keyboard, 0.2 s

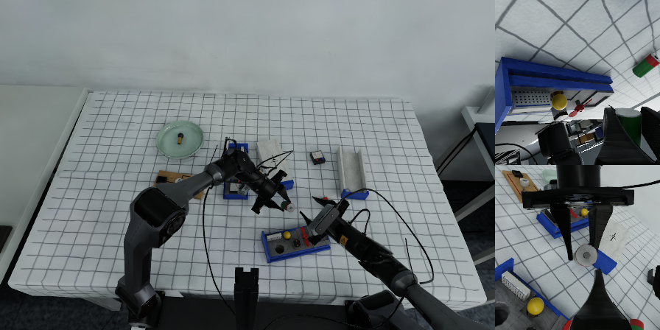R 184 772 372, -52 38 76, 65 -40 65, 49. L 115 821 408, 65 73 -18, 59 -35 73, 26. Camera 928, 1 83 56, 100 -1 0

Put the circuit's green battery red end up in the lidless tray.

R> a7 f3 s2 q2 x1 L> x7
